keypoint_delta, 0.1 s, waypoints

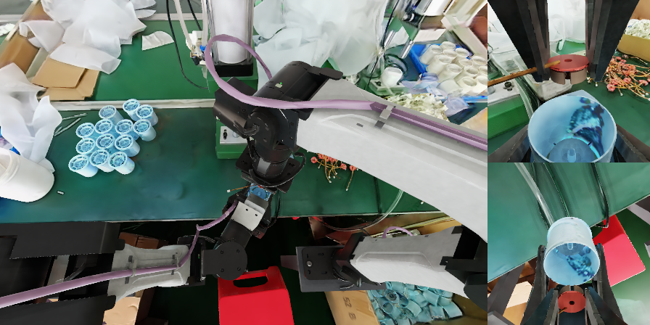R 42 418 143, -3 100 -7, 88 -1 -48, 18. L 41 479 139, 48 11 87, 87 2 -48, 51. Camera 604, 1 91 42, 100 -1 0

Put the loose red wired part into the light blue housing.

R501529498503500500496501505 L501500499489499507508501495
